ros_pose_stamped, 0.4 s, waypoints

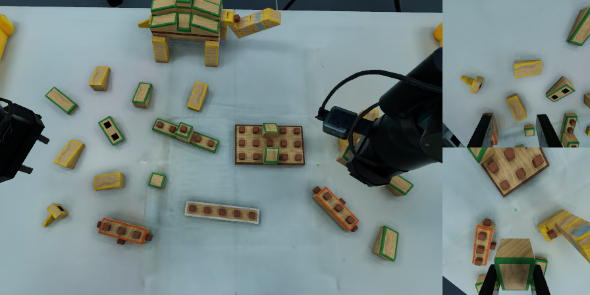R 282 -262 128, -1 0 -100, 84 -55 0, 31. L 279 333 152, 0 0 -100, 94 -34 0, 47. Camera 154 0 623, 29 0 -96, 2 -100 1
right_pose: {position: {x: 0.2824, y: -0.2621, z: 0.1282}, orientation: {x: -0.880, y: -0.474, z: 0.003, w: 0.001}}
right_gripper: {position: 0.0311}
left_pose: {position: {x: 0.2792, y: 0.3325, z: 0.1523}, orientation: {x: 0.819, y: 0.574, z: 0.001, w: 0.001}}
left_gripper: {position: 0.0470}

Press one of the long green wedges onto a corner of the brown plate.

right_pose: {position: {x: 0.3067, y: -0.1710, z: 0.1069}, orientation: {x: -0.734, y: -0.679, z: -0.002, w: 0.002}}
right_gripper: {position: 0.0000}
left_pose: {position: {x: 0.2793, y: 0.3326, z: 0.1523}, orientation: {x: 0.819, y: 0.574, z: 0.001, w: 0.000}}
left_gripper: {position: 0.0478}
